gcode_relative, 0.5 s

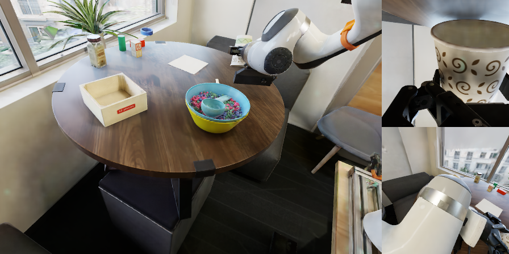R 632 -318 74, 49 -81 -31, 85 52 0, 72. Camera 413 519 393, 32 -67 -67, -85 -51 10

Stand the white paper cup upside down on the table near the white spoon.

G91 G1 X-6.8 Y11.9 Z-6.4 A0.1 B0.2 C0.0 S71.0
